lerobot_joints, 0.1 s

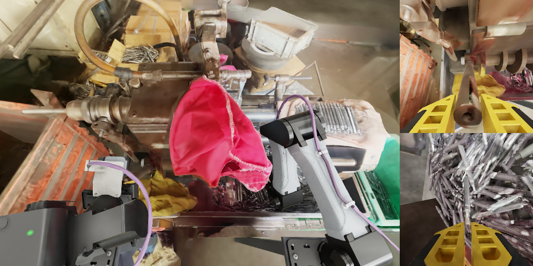R joints 19 168 35 86 -2 75, 298 -198 -225, 63 26 -73, -58 -47 -67, 4. L joints -73 54 28 -51 -41 -66, 149 191 82, 67 3 -74, -2 -100 -6, 26. Camera 48 1 539, 48 1 -88, 1 -100 -1
{"right_j1.pos": 19.1, "right_j2.pos": 168.4, "right_j3.pos": 35.4, "right_j4.pos": 86.1, "right_j5.pos": -2.1, "right_j6.pos": 75.0, "right_grip.pos": 4, "left_j1.pos": -73.0, "left_j2.pos": 54.4, "left_j3.pos": 28.3, "left_j4.pos": -50.9, "left_j5.pos": -40.7, "left_j6.pos": -65.9, "left_grip.pos": 28}

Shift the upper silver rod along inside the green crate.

{"right_j1.pos": 18.8, "right_j2.pos": 168.3, "right_j3.pos": 35.4, "right_j4.pos": 86.9, "right_j5.pos": 0.4, "right_j6.pos": 73.9, "right_grip.pos": 0, "left_j1.pos": -73.0, "left_j2.pos": 54.4, "left_j3.pos": 28.3, "left_j4.pos": -50.9, "left_j5.pos": -40.7, "left_j6.pos": -65.9, "left_grip.pos": 0}
